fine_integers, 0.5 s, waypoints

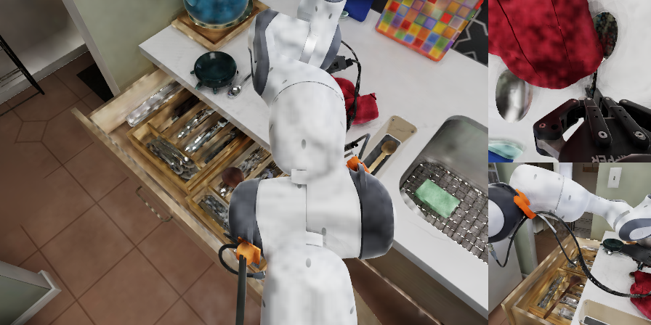R 712 -473 242, 32 -6 -95, 18 98 0, 11. Camera 167 -13 952, 43 -24 -87, -51 -86 -2
71239,-47298,24242,2533,28012,-379,1103

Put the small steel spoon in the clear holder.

71556,-43920,25537,2523,27988,-408,34
